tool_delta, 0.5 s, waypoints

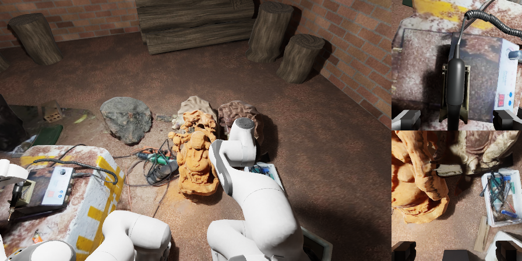R 188 786 452, 2 100 3, 100 -2 -4, 77. L -730 685 272, -4 100 7, 95 2 30, 72. Camera 1259, 0 78 63, 100 0 0

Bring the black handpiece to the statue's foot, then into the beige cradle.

L473539442497502500506
